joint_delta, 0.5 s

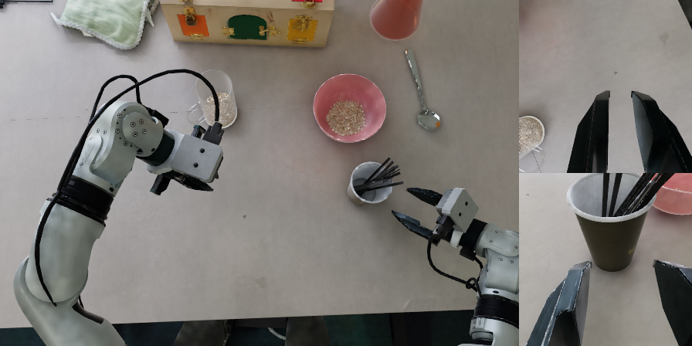R joints -24 -60 11 35 40 -5 73, 300 -237 72, 47 78 -41, 83 -55 -9, 43. L joints -114 57 -105 30 -60 -2 -86, 304 87 189, -20 -54 -81, -94 34 1, 16. Camera 158 2 860, 23 2 -97, 4 -100 -1

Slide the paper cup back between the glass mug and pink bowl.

R421602530703431334553501 L500500500500500500500501
